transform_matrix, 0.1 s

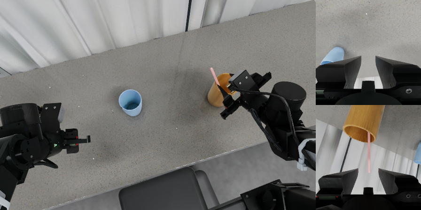R 343 -281 207, 89 18 -42, -31 91 -27, 47. L 343 205 193, 28 -12 -95, 29 96 -3, 29. Camera 156 5 763, 32 -11 -94, -35 -94 -1
right matrix: -0.338 -0.310 0.889 0.343 -0.374 0.911 0.176 -0.281 -0.864 -0.273 -0.424 0.207; gripper: 0.047
left matrix: -0.916 0.289 0.279 0.343 0.267 0.957 -0.116 0.205 -0.300 -0.032 -0.953 0.193; gripper: 0.029

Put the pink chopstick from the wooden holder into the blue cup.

right matrix: -0.338 -0.320 0.885 0.345 -0.380 0.907 0.183 -0.280 -0.861 -0.274 -0.428 0.204; gripper: 0.046
left matrix: -0.913 0.291 0.286 0.340 0.266 0.956 -0.122 0.208 -0.309 -0.036 -0.950 0.197; gripper: 0.030
